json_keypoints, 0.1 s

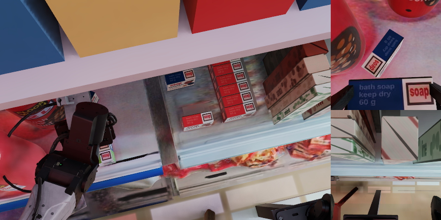R 192 -358 304, 44 0 -90, 0 -100 0, 98. L 341 177 112, 62 3 -78, 2 -100 -2, 68. Camera 130 41 885, 24 -6 -97, -23 -97 0
{"right": {"points": [138.3, -358.0, 411.0, 191.9, -299.3, 303.4, 191.5, -417.5, 303.6]}, "left": {"points": [266.6, 173.3, 206.0, 342.4, 132.7, 111.4, 340.4, 220.5, 113.0]}}

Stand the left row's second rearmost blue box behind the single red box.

{"left": {"points": [258.0, 167.9, 230.9, 334.8, 128.2, 137.9, 332.5, 211.4, 137.7]}}
